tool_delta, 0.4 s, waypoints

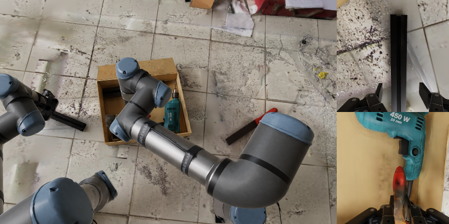R -80 969 231, 4 96 -29, 13 -29 -95, 21. L -453 974 247, 0 100 0, -38 0 -93, 65. Camera 1069, 6 97 25, 100 -6 0

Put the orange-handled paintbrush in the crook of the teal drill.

R501491531500500500479 L500500500500500500499
